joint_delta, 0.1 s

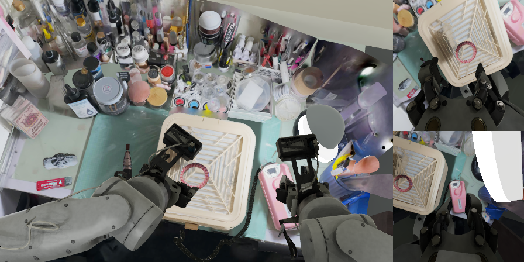R joints -31 -31 13 -126 -24 51 48, 398 -165 156, 55 15 -83, 27 -96 1, 30. L joints 47 -52 -24 -117 48 38 -66, 374 67 126, 44 -23 -87, -48 -88 -1, 80. Camera 197 3 1027, 30 4 -95, 14 -99 0

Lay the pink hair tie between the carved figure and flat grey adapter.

R501499501500501499501501 L495480509505517523490501
